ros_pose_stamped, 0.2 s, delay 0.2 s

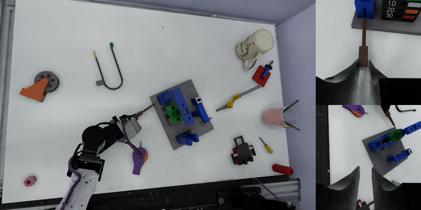R 87 -161 250, 32 81 -48, 88 -7 47, 18. L 331 125 42, 54 -80 -26, -83 -55 -5, 14. Camera 297 199 700, 12 -23 -97, -2 -97 23
right_pose: {position: {x: 0.0868, y: -0.1608, z: 0.2505}, orientation: {x: -0.550, y: -0.662, z: -0.484, w: 0.158}}
right_gripper: {position: 0.0180}
left_pose: {position: {x: 0.3313, y: 0.1254, z: 0.0424}, orientation: {x: 0.692, y: -0.389, z: 0.545, w: 0.271}}
left_gripper: {position: 0.0137}

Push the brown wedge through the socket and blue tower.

right_pose: {position: {x: 0.0868, y: -0.1613, z: 0.2604}, orientation: {x: -0.554, y: -0.650, z: -0.495, w: 0.160}}
right_gripper: {position: 0.0187}
left_pose: {position: {x: 0.3370, y: 0.1222, z: 0.0352}, orientation: {x: 0.709, y: -0.339, z: 0.553, w: 0.276}}
left_gripper: {position: 0.0000}
